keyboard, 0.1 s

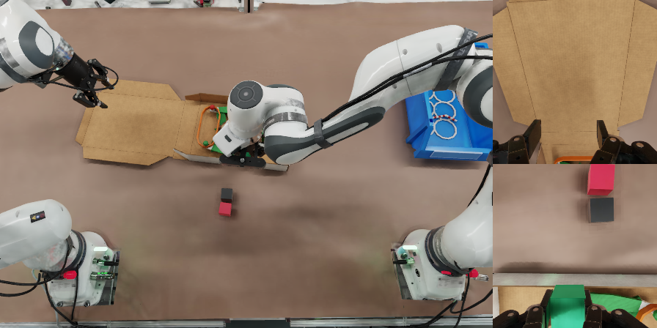R -6 932 383, -1 100 1, -100 -1 9, 35. L -435 865 556, 34 94 -5, 14 1 99, 63. Camera 1036, 0 93 36, 100 0 0

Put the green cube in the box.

R> d11 w8 x35
